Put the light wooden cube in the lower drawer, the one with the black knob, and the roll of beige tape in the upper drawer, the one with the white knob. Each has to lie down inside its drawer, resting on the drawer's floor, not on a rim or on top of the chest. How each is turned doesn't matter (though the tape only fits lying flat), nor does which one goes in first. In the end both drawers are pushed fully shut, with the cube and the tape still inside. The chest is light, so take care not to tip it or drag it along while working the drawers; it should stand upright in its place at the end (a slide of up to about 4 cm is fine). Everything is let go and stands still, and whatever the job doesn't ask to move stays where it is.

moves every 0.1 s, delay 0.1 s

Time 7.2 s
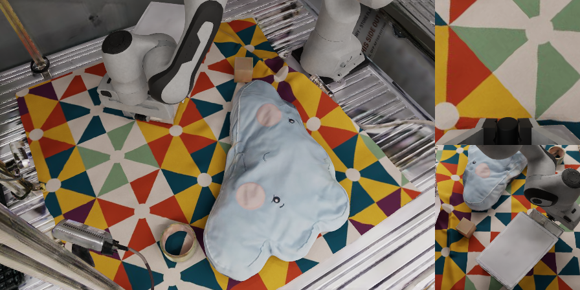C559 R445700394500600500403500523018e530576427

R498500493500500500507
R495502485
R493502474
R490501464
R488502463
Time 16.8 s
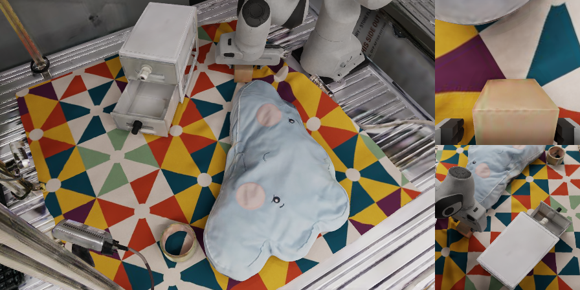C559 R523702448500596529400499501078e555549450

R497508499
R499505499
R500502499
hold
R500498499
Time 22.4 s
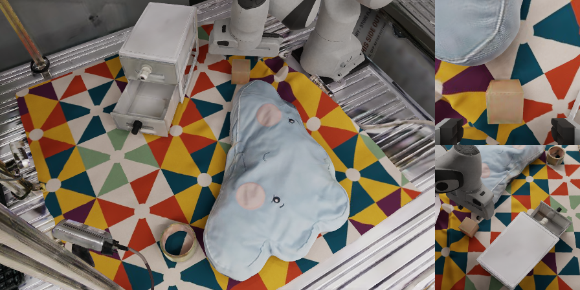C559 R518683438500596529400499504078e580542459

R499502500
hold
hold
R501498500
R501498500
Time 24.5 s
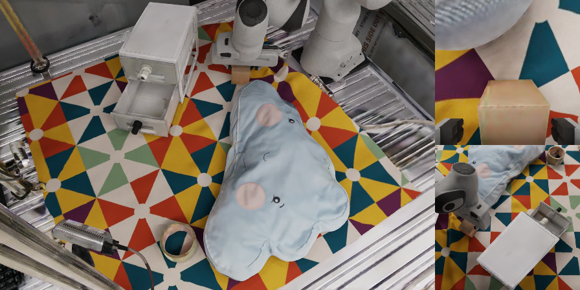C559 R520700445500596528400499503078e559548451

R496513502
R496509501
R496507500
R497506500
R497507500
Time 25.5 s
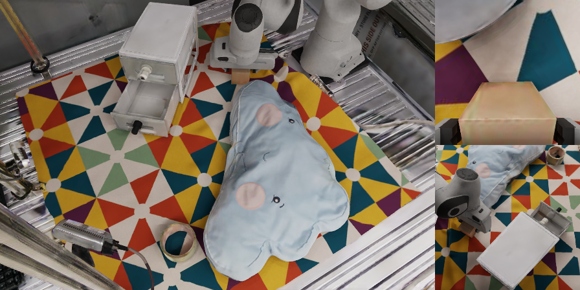C559 R519704446501596529400500504078e552551448

R500498499
R500498499
R500498499
R500498499
R500498499
R500498500
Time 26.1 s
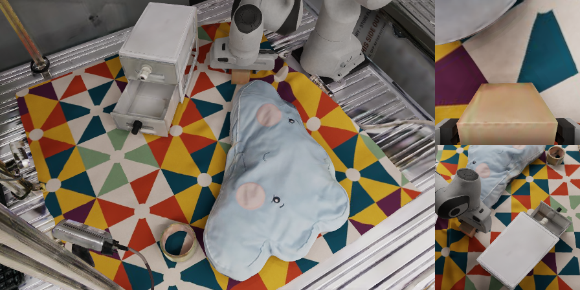C559 R519705445501596529400500503078e552551448

R500498500
R500498500
R500498500500500500493
R500498500500500500493
R500498500500500500486
R500498500500500500486
R500498500500500500486
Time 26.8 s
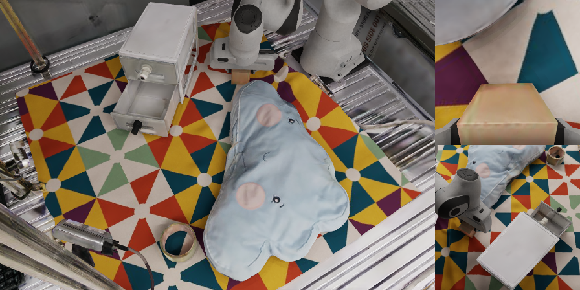C559 R519705445501596529400500503062e552551448

R500498500500500500486
R500498500500500500493
R501498500500500500493
R501487499500500500493
R502476497
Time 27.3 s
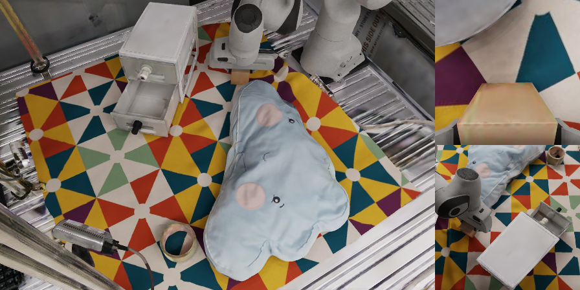C559 R519704445501596529400500504060e553550449

R500459492
R499445487
R492433478499500500490
R486427471
R477428463499501500490
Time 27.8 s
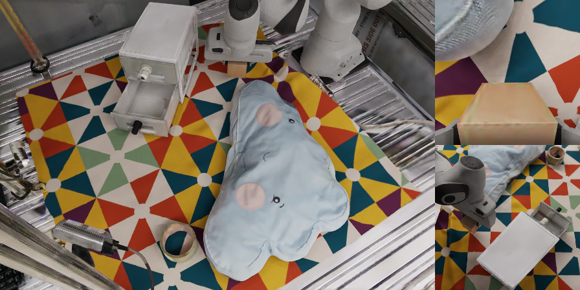C559 R515689441502596529400500506060e569544454

R469432458499501500490
R458440455500502499490
R450447453500503498490
R444454453500504497490
R439459452501504497490
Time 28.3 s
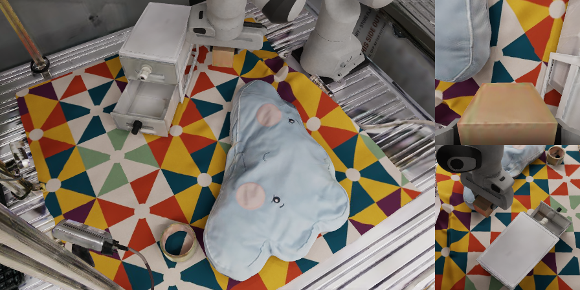C559 R502663426500596528401497510060e584542459

R434466452501504496490
R430472451501504495490
R425479452501504495490
R421483453502504495490
R419494456502504495490
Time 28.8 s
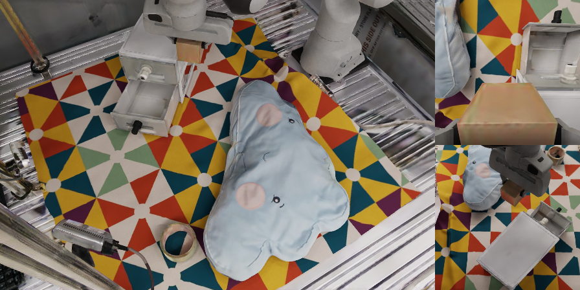C559 R480645412500596527401496516060e574544452

R418503459501503495490
R425522466501503495490
R432537474500502495490
R446558482500502495490
R457572488500502495490
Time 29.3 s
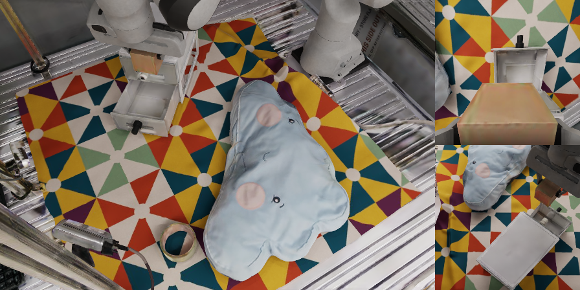C559 R456644400502596529402496520060e554552439

R469574491499501496490
R478570492499501497490
R485555493
R490541494
R492526494
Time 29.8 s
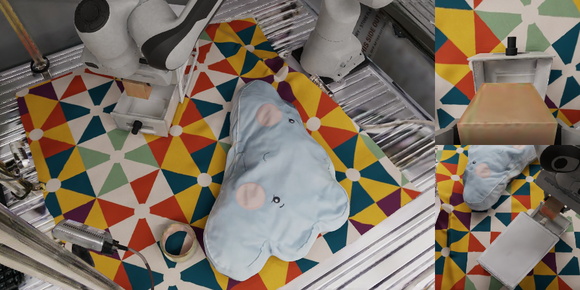C559 R448666399505595530402499521060e541562432

R493516495498502500490
R494511495497502500490
R494510496498502499490
R495510496498502499490
R495511497
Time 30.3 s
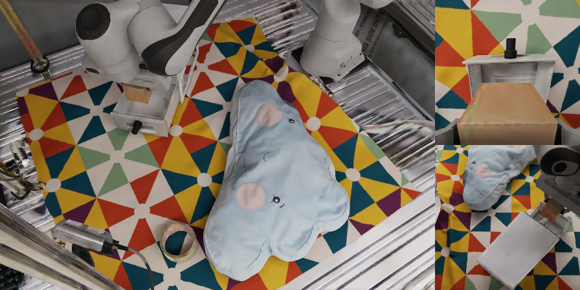C559 R447669398505595530402499521060e540564431

R496510497
R496509497
R497506497
R498503498
hold
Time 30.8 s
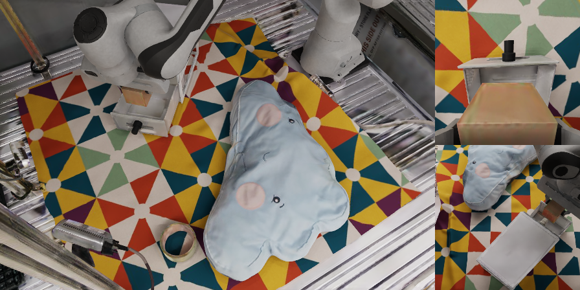C559 R446672398506596529403500522060e538566430

R501498499
R502497500
R502498500
R502498501
R502498501
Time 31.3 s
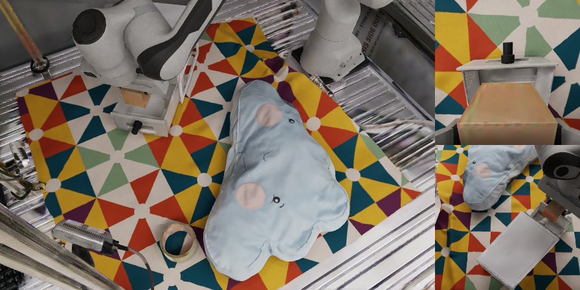C559 R445672397506596528403500522060e537567430

R502498501
R502498501
R502498501
R502509503
R502520505
R503534507498500500490
R502547508497500501490
R502555508493500501490
R502557507490500502490
R502553506490499502490
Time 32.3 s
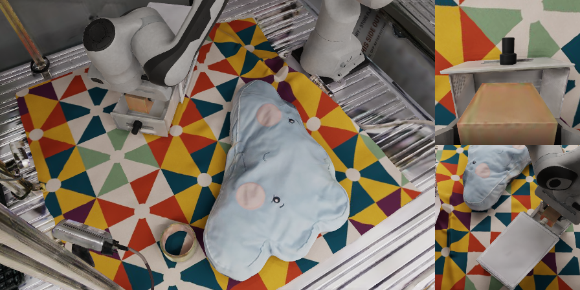C559 R446683399505597524403499523060e535569430

R502547506490499502490
R502536504494499501490
R501528501496498500490
R501518499
R501511498
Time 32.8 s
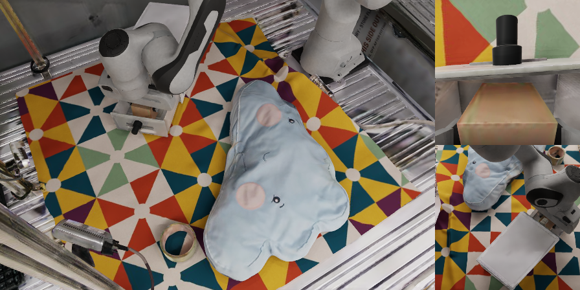C559 R446697402503599515403500524060e530573431

R500507498
R500505499
R500505500
R500505500
R500505500
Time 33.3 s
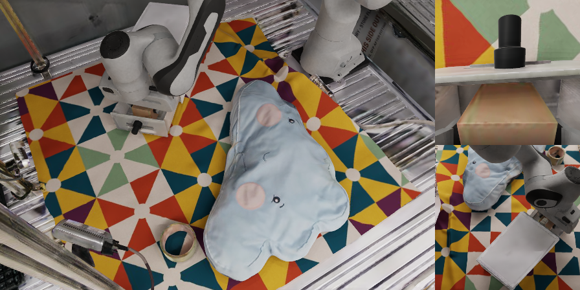C559 R447698401503599514403500523060e529574431

R500505500
R500504500
R500503500
R499501500
hold
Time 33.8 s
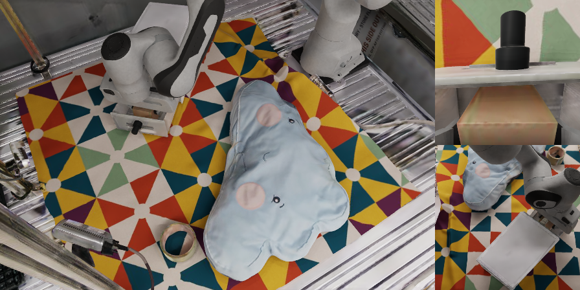C559 R447700401503599514402500522060e529574431

hold
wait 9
R500500501501501500514
R500500501501501500514
R500500501501501500512
hold
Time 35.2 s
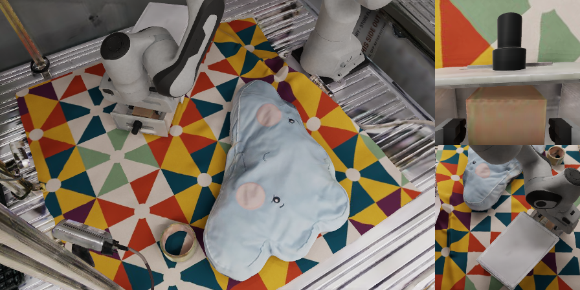C559 R446700401503599514402500522074e529575431

R502501500
R502501500
R502501500
hold
R501488498
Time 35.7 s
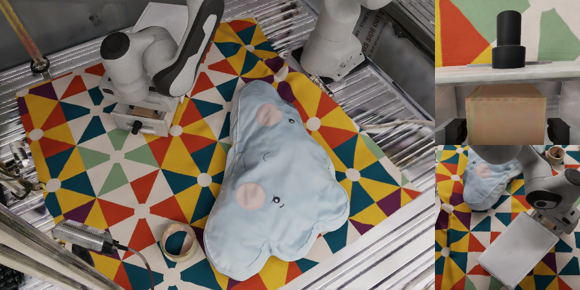C559 R446700401503599514402500522071e529574431

R501475497
R500461495
R501450493499500500500
R504455481497500501500
R507466470495500501500
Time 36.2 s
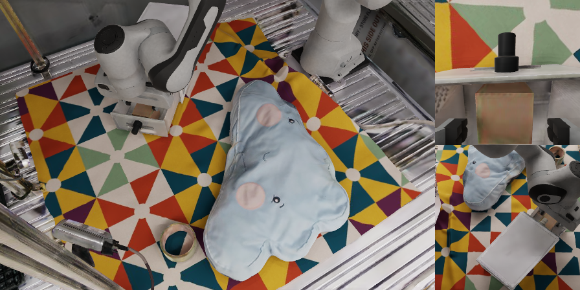C559 R445691399503599515402500522071e531572431

R511480452493500501500
R513491439492500501500
R511497436491501502500
R508499437491501502500
R503512453493501502500
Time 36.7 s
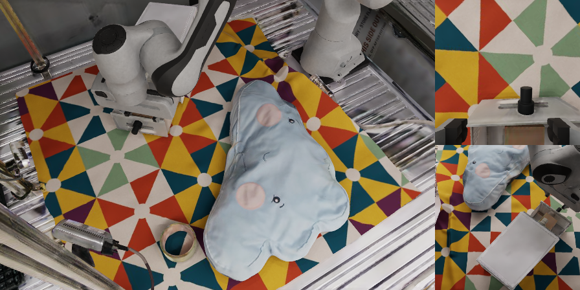C559 R450683381502600506402500522071e535569429

R499523467494501502500
R496538483496501501500
R494548492497501501500
R495543501
R496534507499502501500
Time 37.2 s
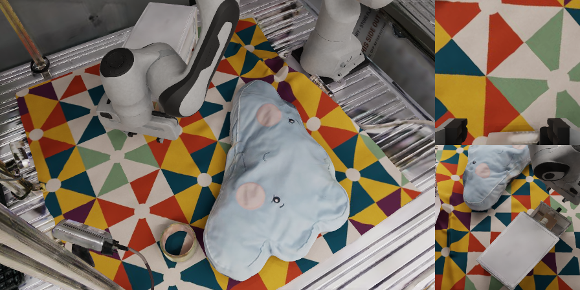C559 R452693371501600502402501521071e533574425

R498518518502502500500
R500506527505501500500
R503499538511501499500
R509498546516500498500
R513497553520499497500
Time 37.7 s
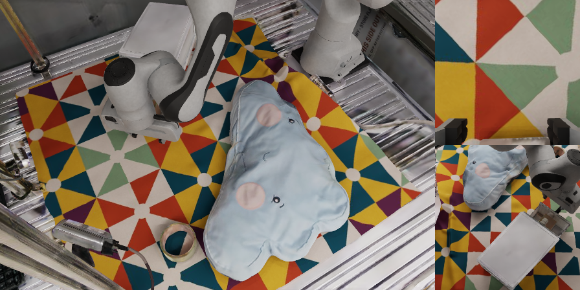C559 R451701378504600508403502523071e530578424

R516496555522499497500
R516495555522499497500
R516494555522499497500
R514494548517499499500
R513494541512499500500
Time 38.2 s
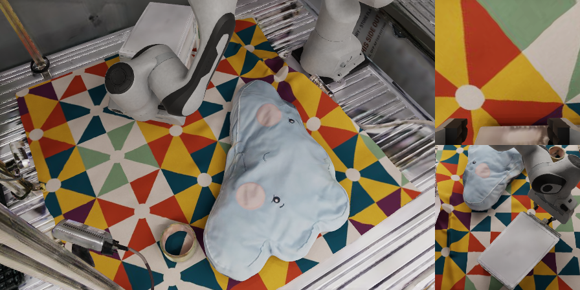C559 R455702396510594532403502523071e532577422

R511493533507499501500
R510493529504499501500
R508492522503499502500
R507492516502499502500
R506492510501498502500
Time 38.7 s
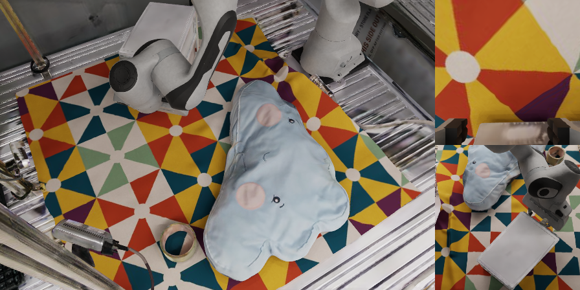C559 R457702405512591539403502524071e532576423

R505492508501498502500
R504493507501498502500
R504493507501498502500
R503494506
R503495504
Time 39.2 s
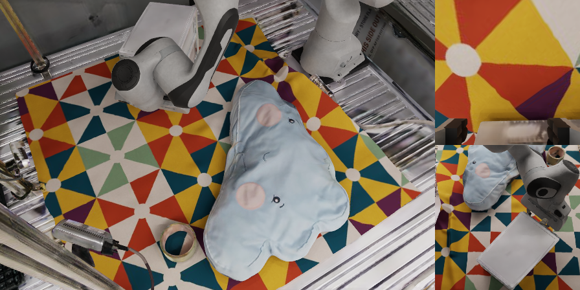C559 R458701406510591540403501523071e533574423

R501497502
hold
R500502501
R499503501
R499503501
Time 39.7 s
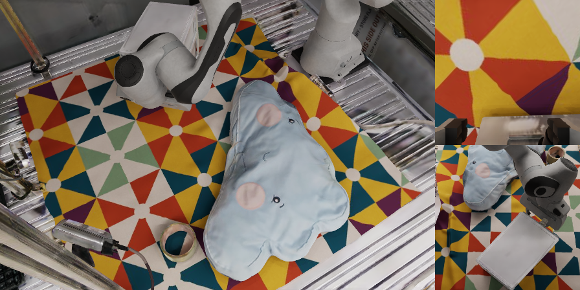C559 R459699407509591540402500522071e534572425

R499503501
R499503501
R499503501
R499503500
R499503500
R499503500
R494495492495500501493
R488486483489500503493
R480469477482500505486
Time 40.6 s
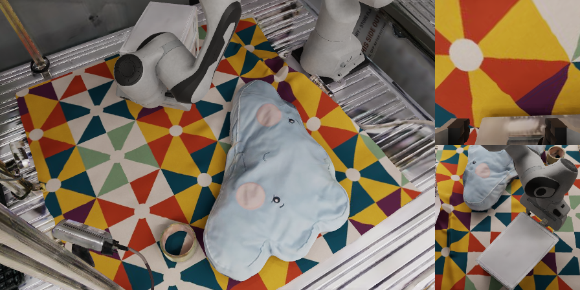C559 R458699407509592538403500522062e534572426

R475453473475500505495
R474439478473499504494
R475431487474498504508
R483440501478498504500
R492452511482498503500
